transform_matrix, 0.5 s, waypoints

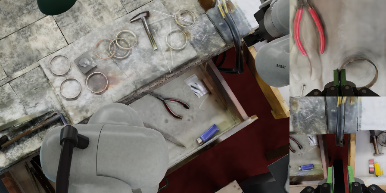R 385 -338 129, 18 0 -98, 0 -100 0, 24. L 321 109 -172, 9 -1 -100, 100 0 9, 4. Camera 157 136 1275, 20 -11 -97, -49 -87 0
right matrix: 0.984 0.001 0.176 0.385 0.001 -1.000 0.000 -0.338 0.176 0.000 -0.984 0.129; gripper: 0.024
left matrix: 0.000 0.996 0.089 0.321 1.000 0.001 -0.012 0.109 -0.012 0.089 -0.996 -0.172; gripper: 0.004

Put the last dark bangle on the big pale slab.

right matrix: 0.984 0.001 0.177 0.384 0.001 -1.000 0.000 -0.338 0.177 0.000 -0.984 0.129
left matrix: 0.001 1.000 0.019 0.376 1.000 -0.001 -0.001 0.138 -0.001 0.019 -1.000 0.044; gripper: 0.000
